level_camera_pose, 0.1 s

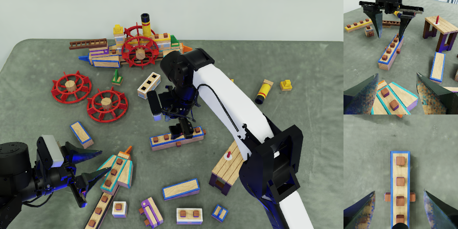R 0 625 404, -25 96 -7, -26 0 96, 57. L -158 561 270, 77 38 50, 55 0 -84, 45. Camera 708, 0 81 58, 100 0 0
R500656351475596493474500596057 L461640318577538550555500416045

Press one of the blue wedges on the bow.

R499657351474596494474499597058 L461640318577538551555500416046
